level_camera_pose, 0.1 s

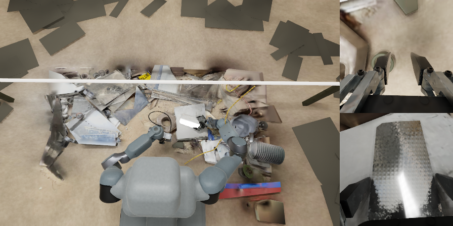R 213 1525 421, -64 73 25, 35 -1 94, 101. L -52 1490 254, 14 99 -2, -20 1 -98, 32. Camera 1572, 0 95 32, 100 1 0
R553881355436573525535499594101 L487872313514599498480501402032

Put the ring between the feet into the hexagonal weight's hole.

R553875355436573525536499593101 L485873315514599497481500402031
